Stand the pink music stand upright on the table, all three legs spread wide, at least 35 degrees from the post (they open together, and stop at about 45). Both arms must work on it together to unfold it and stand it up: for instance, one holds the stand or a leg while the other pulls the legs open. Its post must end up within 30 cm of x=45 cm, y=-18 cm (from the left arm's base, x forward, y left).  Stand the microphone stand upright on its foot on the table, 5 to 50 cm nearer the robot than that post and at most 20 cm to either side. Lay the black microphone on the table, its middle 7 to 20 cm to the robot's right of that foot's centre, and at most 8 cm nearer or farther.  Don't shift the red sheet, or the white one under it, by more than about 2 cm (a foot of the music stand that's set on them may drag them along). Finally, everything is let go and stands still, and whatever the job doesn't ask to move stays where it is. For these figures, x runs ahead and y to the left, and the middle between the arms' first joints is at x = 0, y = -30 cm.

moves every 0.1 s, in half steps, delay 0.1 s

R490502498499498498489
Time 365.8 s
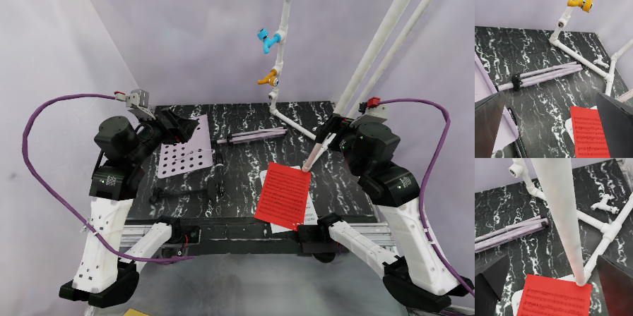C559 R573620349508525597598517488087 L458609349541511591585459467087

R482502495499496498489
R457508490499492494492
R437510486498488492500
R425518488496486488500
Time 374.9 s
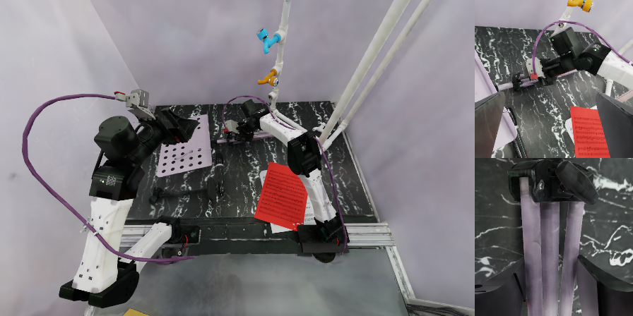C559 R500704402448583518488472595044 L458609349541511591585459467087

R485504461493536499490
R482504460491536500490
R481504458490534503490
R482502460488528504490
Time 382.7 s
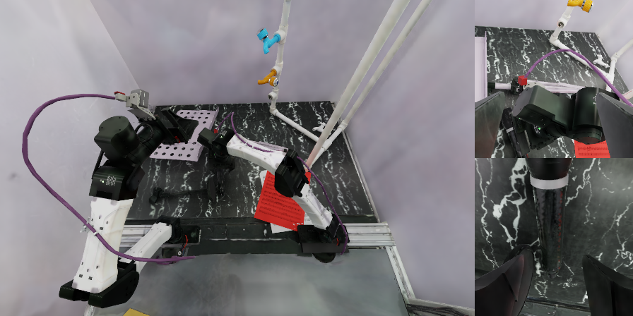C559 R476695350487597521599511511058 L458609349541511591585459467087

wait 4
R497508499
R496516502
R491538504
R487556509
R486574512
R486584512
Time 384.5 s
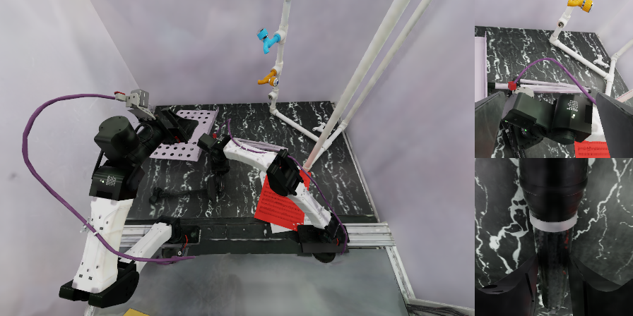C559 R473707353486597522599512511030 L458609349541511591585459467087

R504520496497498499471
R503520496497498499472
R504508494
R504498491
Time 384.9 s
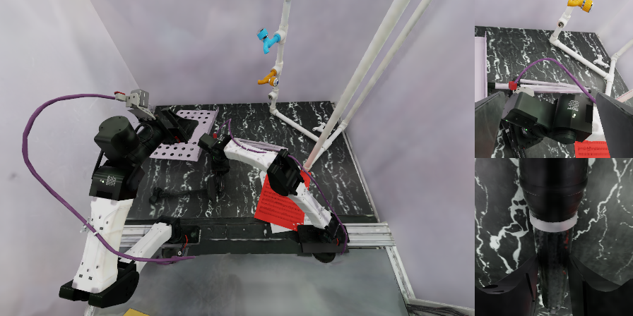C559 R473707353485597521599513511029 L458609349541511591585459467087

R512476483
R520456477496494497490
R548454467496490497490
R575450458498488496490
R574450461499486498490
R570452474503486505490
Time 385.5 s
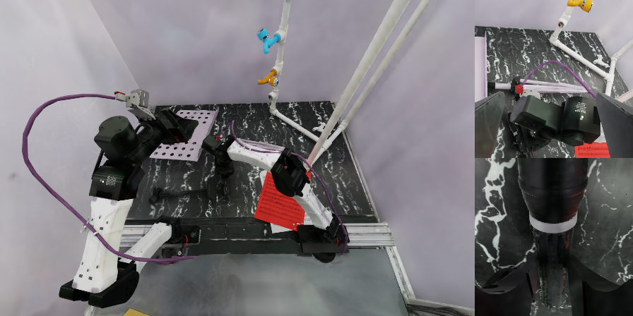C559 R483707346491598517599507513029 L458609349541511591585459467087

R558458487506484513490
R565464483506482513490
R537458493509486513490
R526464498509486513490
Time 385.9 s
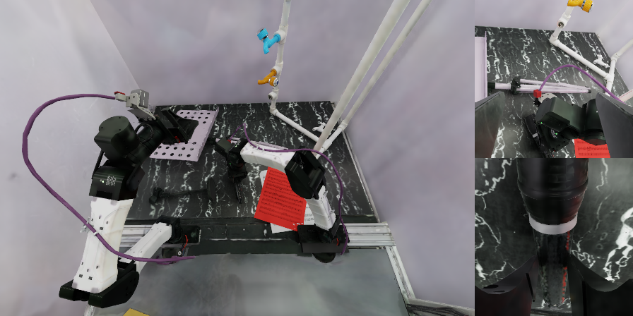C559 R495707343491598515598507517029 L458609349541511591585459467087

R517472498509486513490
R526480494505486511490
R522474496505488511490
R511480499507490510490
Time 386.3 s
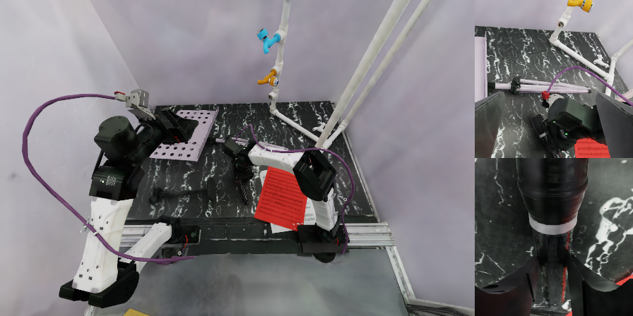C559 R500707342488598516597509521029 L458609349541511591585459467087

R503488501506492508490
R500494500505492506490
R500500500504494504490
R502502499504494504490
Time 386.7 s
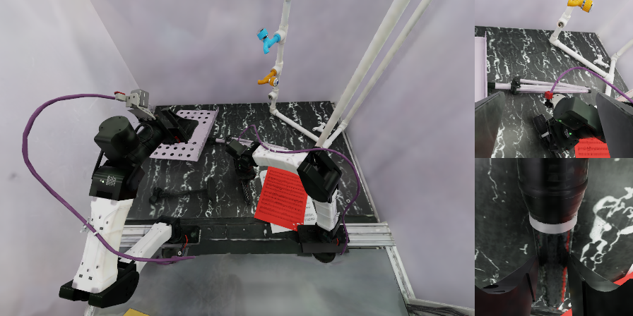C559 R501707342484597517597512522029 L458609349541511591585459467087

R502508499504494503490
R500514500503494501490
R500514500502494499490
R500514500504494498490
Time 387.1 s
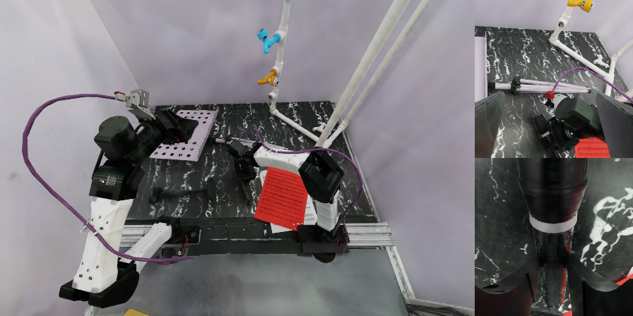C559 R501707342483597517597513522029 L458609349541511591585459467087

R502514499504494498490
R500516500502494499519
R500516500502494499519
R500516500502494499518
R500508500
R496496502
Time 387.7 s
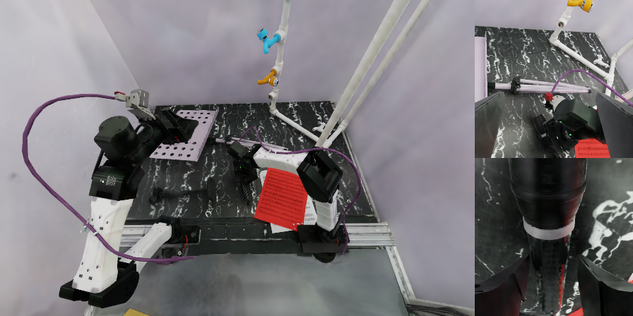C559 R502710341483597517596512524046 L458609349541511591585459467087

R496492502
R498492501
R501492502
R501492502
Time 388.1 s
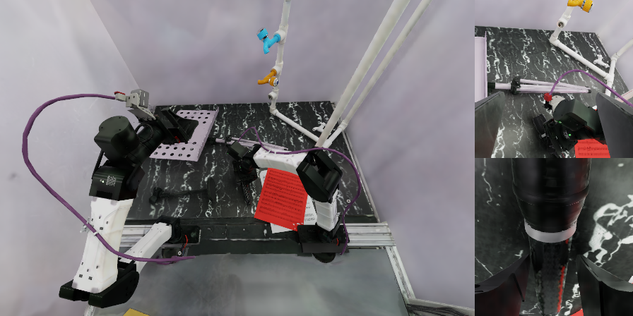C559 R502710341483597517596512525046 L458609349541511591585459467087

R499492503
R498494501
R498492501
R500494500
R501494502
R501494502
R500494500
R498494501
R500482500 L503508505497496499460
R498470501 L504514512495494498460
R499440503 L510534524487486497462
R496414506504500503500 L514552538482478495488
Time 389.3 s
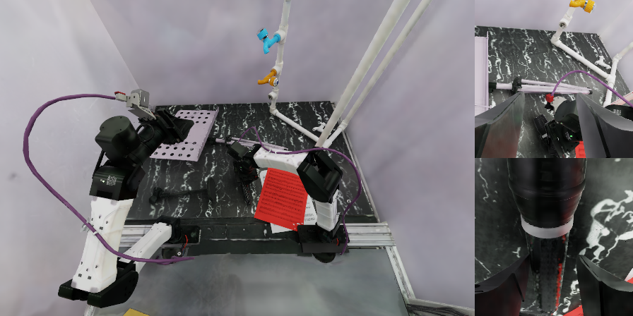C559 R502708341484597516596511525046 L458609350539512591586459469045

R496420506 L512550537483480497492
R504418504509498504490 L507556546480472496500
R514422502512494505490 L503556552481464494500
R516434501511494504492 L506550544483468493500
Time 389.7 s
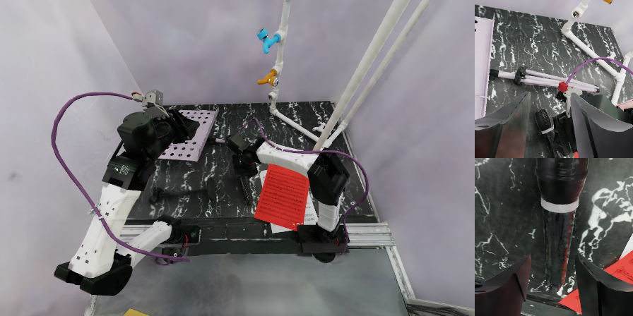C559 R502696342481596520596514526037 L461620357530524592588456483037

R517432507518490509500 L510554547482466491500
R521434514524488513500 L504556554480462492500
R519450515522488513500 L505550547483466493500
R525454519528486515500 L509556549481464494500
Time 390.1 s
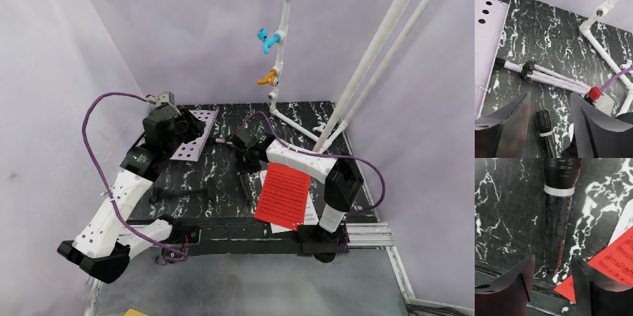C559 R505684342474592528593517532037 L465630364517535592589454501037

R521458523531484518500 L509554549482462491500
R515470522528484515500 L509542540487466491500
R512460525531484518500 L511542544484464490500
R510452529535482521500 L509540545484462490500
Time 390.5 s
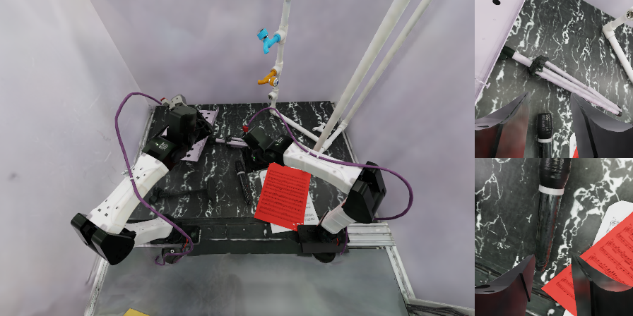C559 R509678343466587536590519539037 L467640370506545589587455517037

R508462525529484519500 L508530538487466491500
R508454525532482520500 L509546540481466494500
R504450527534480523500 L508556538477464494500
R502462521529480522500 L508544534481468494500
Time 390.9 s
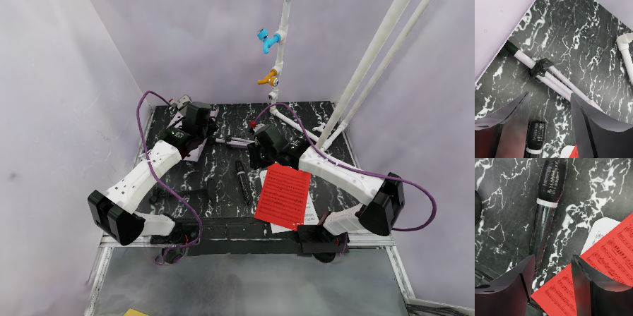C559 R514670346457576548586519547037 L470648379493554584581454537037

R502454521531478522500 L510554533478466495500
R500448522534476523500 L508560530476464496500
R496456520530478521500 L507546528480468496500
R499450521534478523500 L507558528477466498500
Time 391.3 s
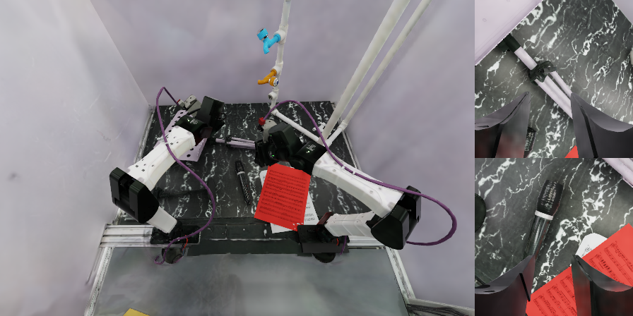C559 R517664348449567554582519554037 L473656385484562577574456551037

R499444521535476525500 L504566525474464497500
R495454518531476522500 L503550523478468500500
R498444519534476523500 L498564519473466500500
R496436520539472525500 L490572512470462502500
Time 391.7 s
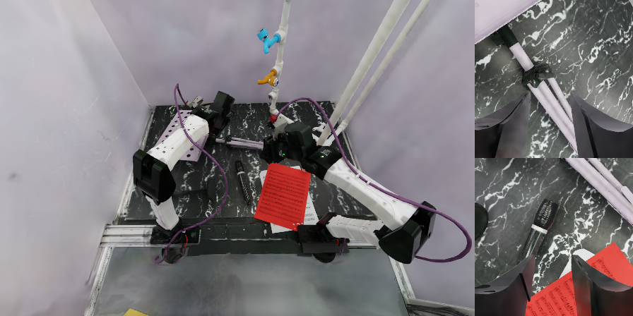C559 R521657351440554559577518561037 L476665392476570567565460565037

R495450516533476522500 L487556504476466501500
R499442516536474522500 L481570498471464501500
R497434517539470525500 L476578492468462503500
R495450513532474520500 L477556494474468502500
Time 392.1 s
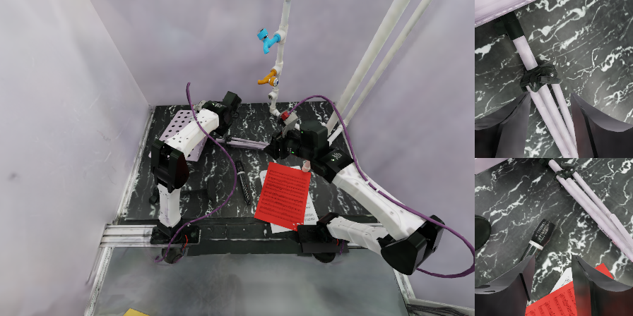C559 R525648353431537562570515570037 L478676396468578553552468579037

R497446513535474521500 L478564491471468501500
R492446506535472521500 L477564480469470500500
R495448507535472521500 L484556486472470498500
R495458507528478515500 L483544479476478501500
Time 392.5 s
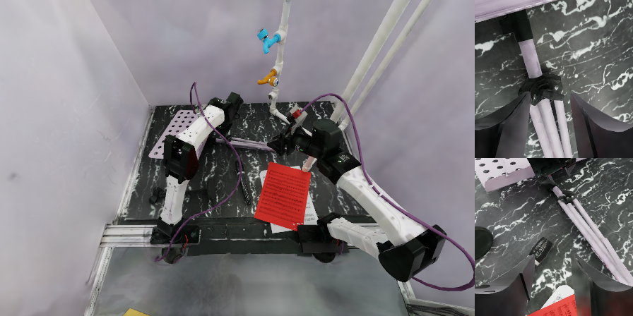C559 R527642355425524561565511575037 L477684399463583542541474587037

R490462503525478514500 L480540474476480501500
R489468501521480512500 L483530475479484502500
R494472501521482510500 L486526480480484501500
R496476502518484509500 L483530479479486502500
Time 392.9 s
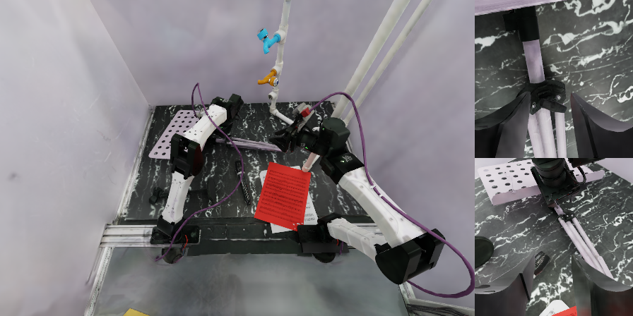C559 R529637357420513559560508580037 L478690400461586534532478592037

R494478501518484509500 L481530476479486502500
R494484501515486508500 L483524475479488504500
R494486501513486507500 L483520475481488503500
R494488501513488507500 L484520477482490504500
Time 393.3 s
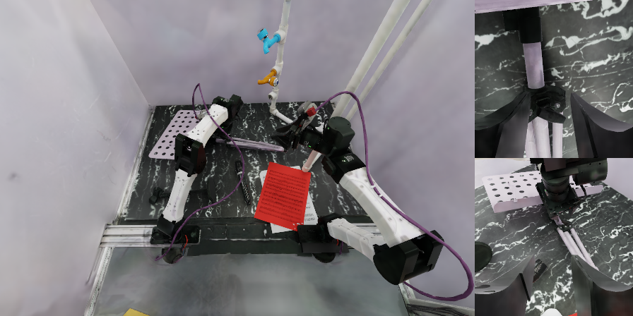C559 R529634357418508557558505582037 L477693401461587528527482594037

R495488503511488508500 L483522475482490504500
R494494501509490504500 L482516473482492504500
R494498501504490504500 L482510473485494505500
R491504500502492504500 L482504473487496504500
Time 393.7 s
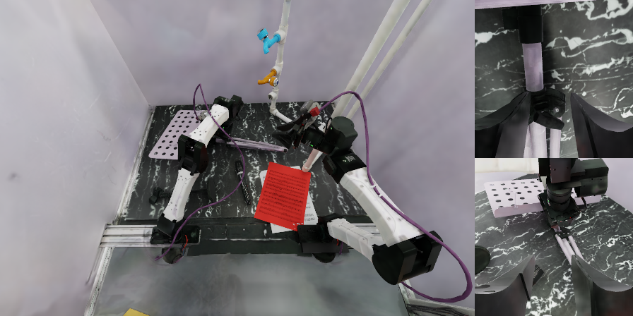C559 R530632357417504556556502583037 L478696401460588525524484596037

R491504500502492504500 L483502475488496504500
R492506502502494504500 L484502477488498504500
R492506502502494504500 L484502477489498505500
R494508501499494503500 L488502481491498504500
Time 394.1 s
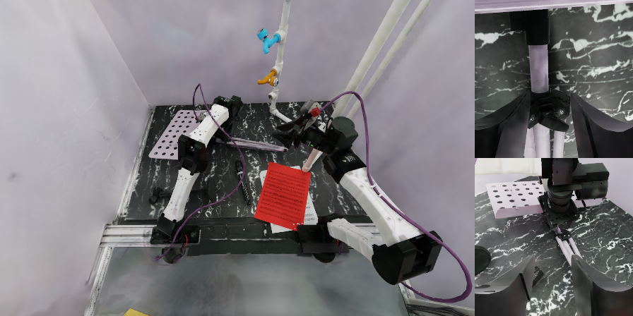C559 R529631357416502554554501584037 L476696399459589522523487596037

R495506503 L494500487495500503500
R497506504 L497500495
R499504503
hold
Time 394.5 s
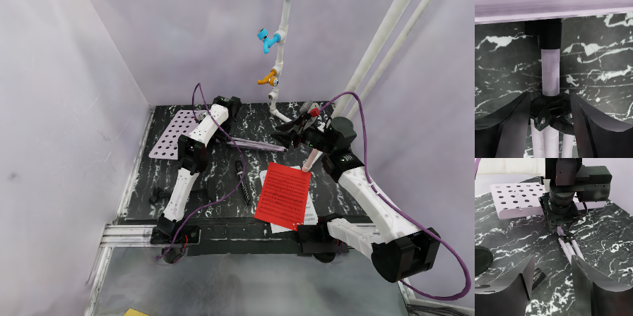C559 R529632357415502553553501585037 L475696398458589519523490597037

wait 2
L499506503501500502500
L497512504499500503500
L492526506496498506500
L487538509496498511500
L485540510496498511500
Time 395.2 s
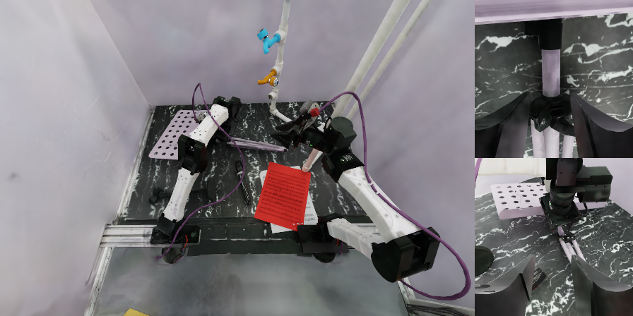C559 R529632357415501552553502585037 L475698398458589518523491597037

L481536507497498513500
L480524510499498512500
L483522511502498513500
L483522511502498513500
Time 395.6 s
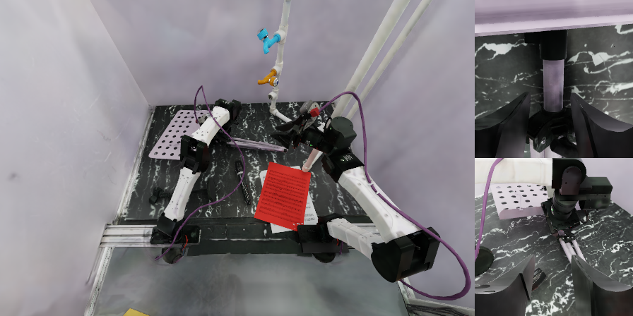C559 R529632357415501552553502585037 L474703398455588515522495597037

L483522511501498511500
L486522512501498511500
L487522513501498511500
L487518511503498510500
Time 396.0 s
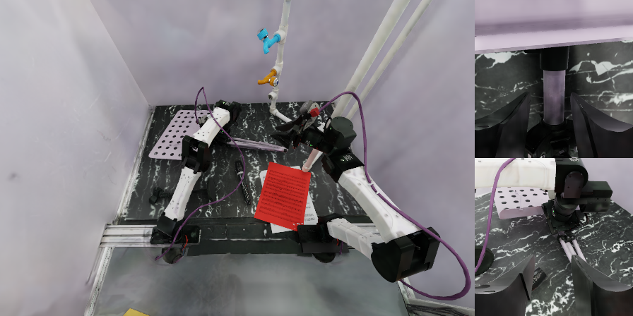C559 R529632357415502552553502585037 L473705399453587514522497597037

L491514509502500508500
L495510507504500507500
L496508509503500505500
L496508509504500504500
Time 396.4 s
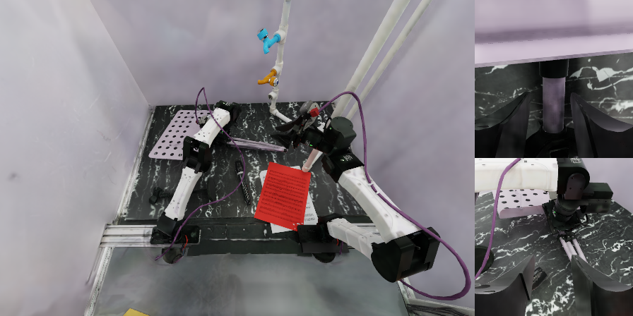C559 R529632357415502552553502585037 L472706399451586513522498598037

L496506509504500504500
L497506508504500504500
L500500509
L499500507
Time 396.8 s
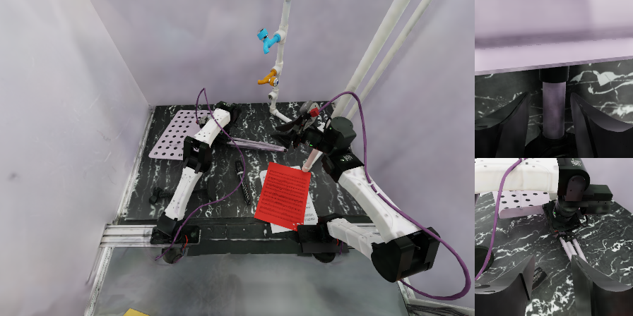C559 R529632357415502552553502585037 L471707399450585513522498598037

L501500506
hold
hold
hold
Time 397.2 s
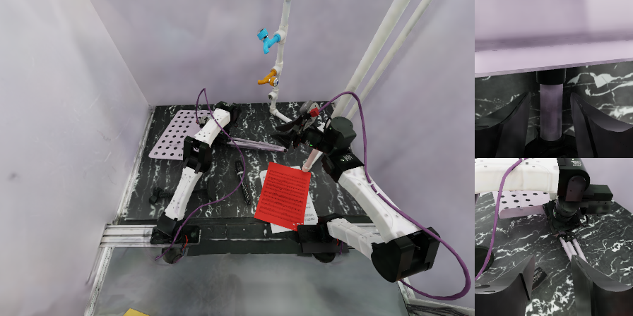C559 R529632357415502552553502585037 L471707400449585514522497598037

L501500502500500500463
L501500502500500500463
L503500505502500499476
L502502499499500498482
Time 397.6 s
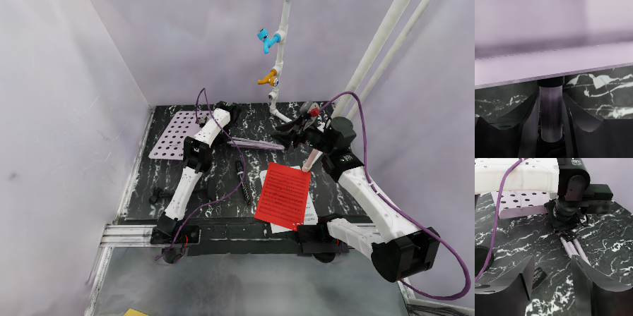C559 R529632357415502552553502585037 L470707400449585514521497598019

L501502497499500498482
L501500497499500498482
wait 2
L501494497
L500488496500502500490
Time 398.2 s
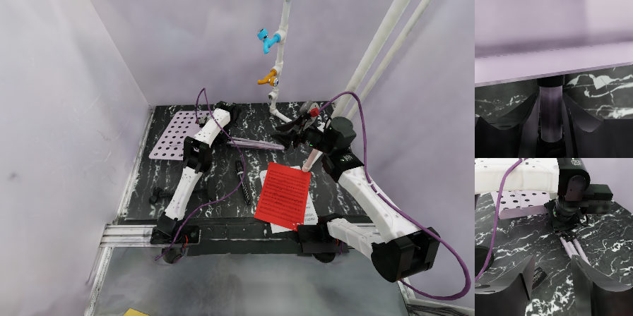C559 R529632357415502552553502585037 L470707400448585514521497598019

L498468492503504501490
L496450488505506502490
L492420484510508506490
L490392480513512509490
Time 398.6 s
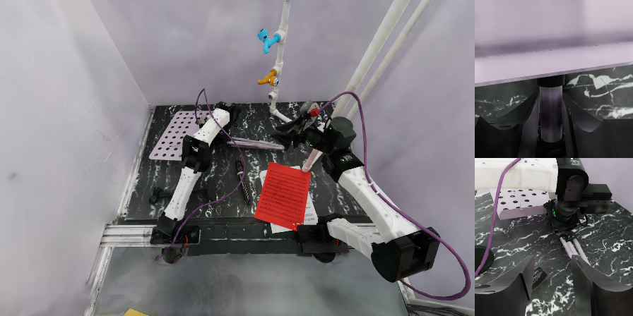C559 R529632357415502552553502585037 L470707400449585515521495598019

L488382479514514511490
L483356470519518515490
L483356475519516515490
L483358484520514513490
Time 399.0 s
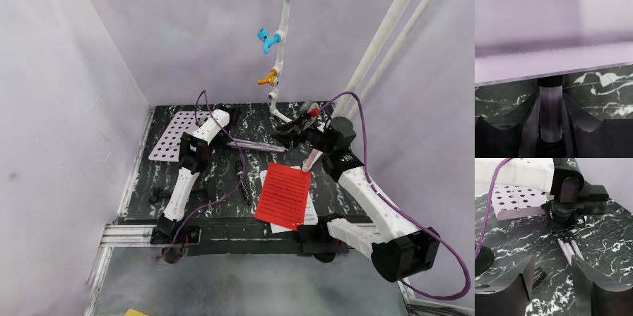C559 R529632357415502553553502585037 L470707397449585516523496597019

L481332494529516514490
L478334504533512513490
L474334506535510512490
L478338513535508512490
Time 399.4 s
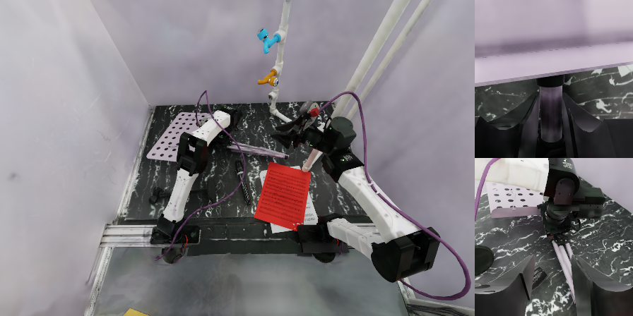C559 R529632357415502552553502585037 L471704393449584517529498596019

L476352514533506513490
L474360515531506513490
L470338508538508517490
L470340508535508516490
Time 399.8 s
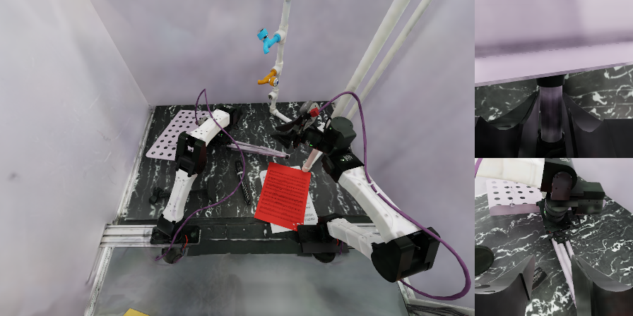C559 R529632357415502553553502585037 L471702393450584518529497596019

L469350509535506516490
L465350502536508518490
L462352495538512522490
L458342487541516524490
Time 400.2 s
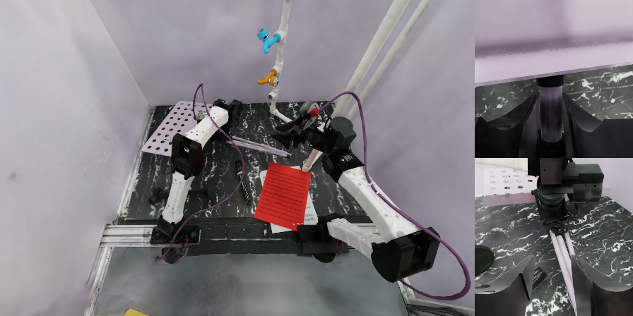C559 R529632357415502553553502585037 L471691392449582526533491594019

L465354497540512522490
L472366512542508517490
L470362517546508517490
L465358511547510519490
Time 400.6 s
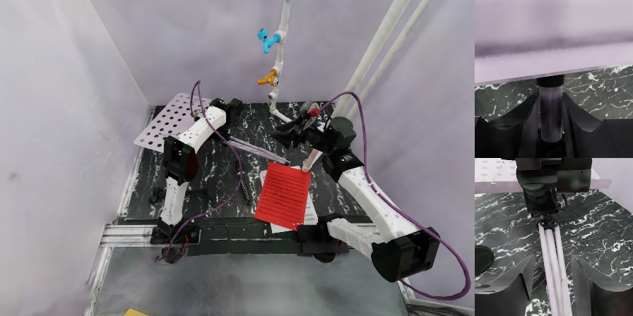C559 R529632357415502553553502585037 L470680387448578534541488590019

L462342499549512522490
L465350506547510519490
L470362515548506516490
L466362517551506517490
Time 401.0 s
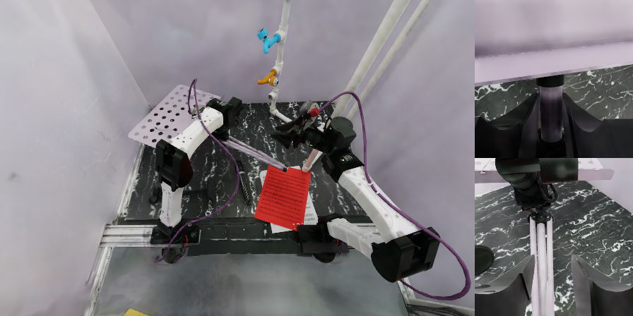C559 R529632357415502553553502585037 L469672383448574542548485586019

L463360512552506519490
L462344505555510522490
L470350511554506518490
L471362519552502514490
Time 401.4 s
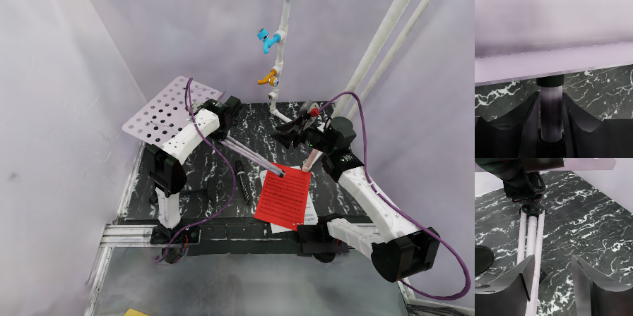C559 R529632357415502553553502585037 L467665380449570550555483582019

L468356520556500514490
L465350515557502516490
L464332509562506516490
L467340510560502513490
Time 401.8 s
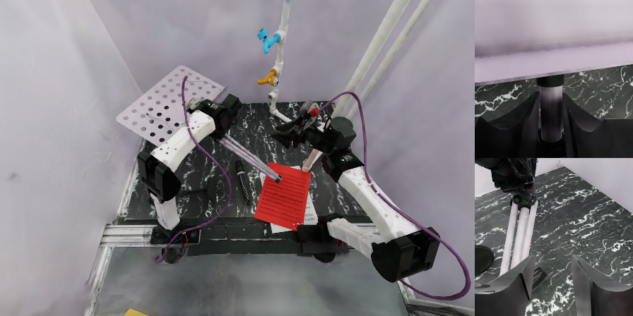C559 R529632357415502553553502585037 L466656378450564558563480575019

L469358518556496510490
L471382528553490507490
L470376526555492508490
L474356520559498511490
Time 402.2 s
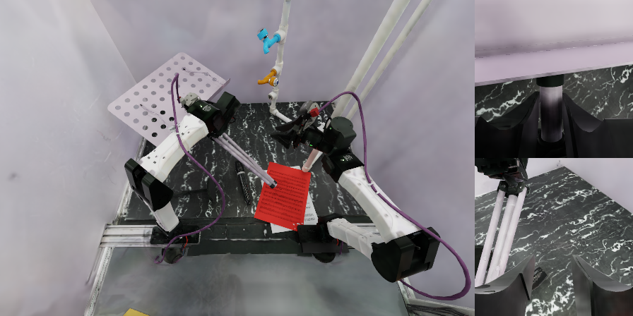C559 R529632357415502553553502585037 L465648376451559565567478570019

L475358517559498506490
L476360519558494505490
L470346517563492502490
L470334524570496506490
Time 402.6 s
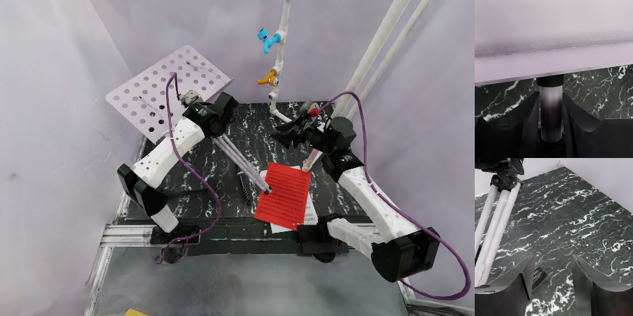C559 R529632357415502553553502585037 L465642374455554571574477564019

L474348524564494504490
L477358525560490499490
L479342526565492497490
L483356529564490493490
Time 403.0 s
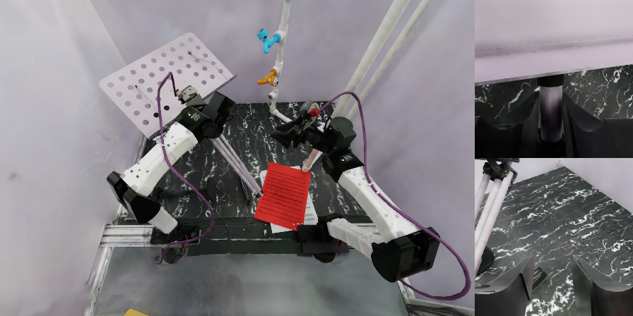C559 R529632357415502553553502585037 L464636374457546578580479556019

L482354527564490490490
L482332531572496491490
L485340532570492488490
L485348528565490483490
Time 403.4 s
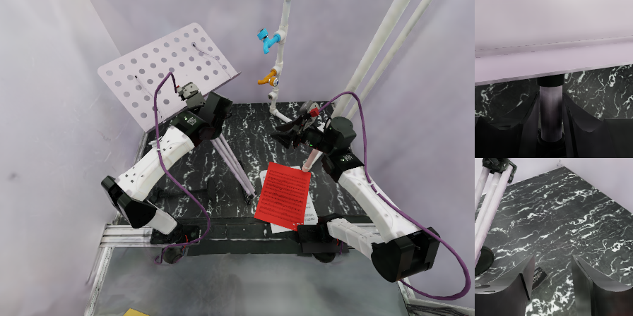C559 R529632357415502553553502585037 L464633375461539583585480549019

L483358524558484478490
L487340531568492480490
L485348528564490477490
L485350523564490475490
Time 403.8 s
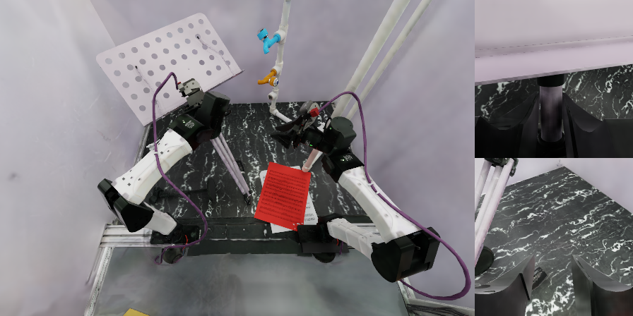C559 R529632357415502553553502585037 L464629378464531588589483543019

L484354517558488469490
L487334527568496471490
L486338525567494469490
L486344521564494468490
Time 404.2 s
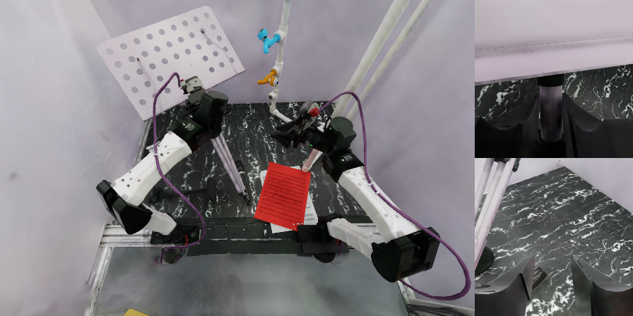C559 R529632357415502553553502585037 L465627379465527590590485540019

L487348515560492463490
L489356510558492460490
L492334520567502464490
L490336521565502465490
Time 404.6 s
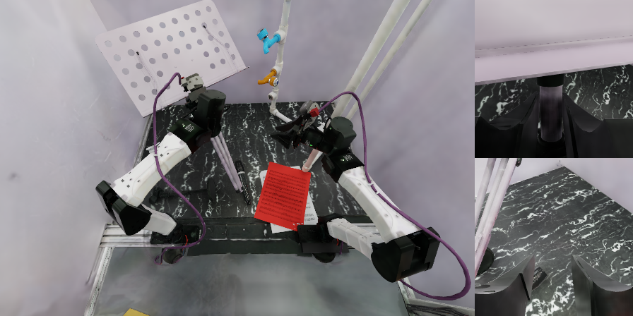C559 R529632357415502553553502585037 L465625381466523591591486538019

L491342518564502463490
L498356514559502462490
R491502504 L512350523564514468490
R483506511500502500500 L518338536569524477490
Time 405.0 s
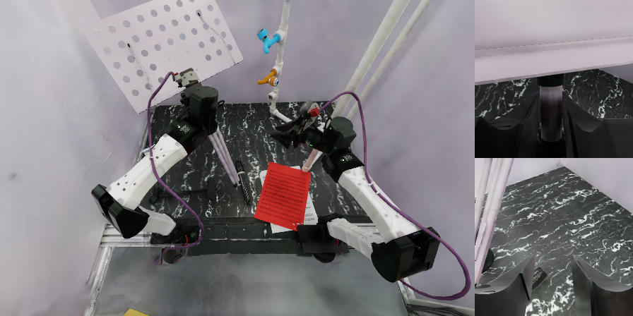C559 R529632357415502553553502585037 L462618382466515593591483537019

R485504510 L519346533566524476490
R488500508 L519350524561522474490
R470500520504504500500 L523344524570528474490
R470498517505504502500 L523352520566526472490
